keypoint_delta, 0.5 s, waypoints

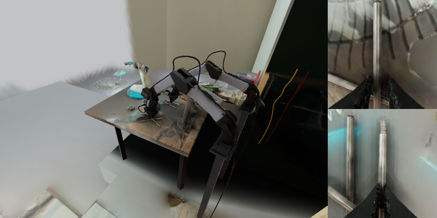R 68 631 1091, -28 94 19, 70 6 71, 7. L -98 631 853, -17 97 17, 81 4 59, 24. Camera 645, 0 55 84, 100 0 0

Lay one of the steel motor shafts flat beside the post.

R501461498510502502500501492 L501503499496500498503500503
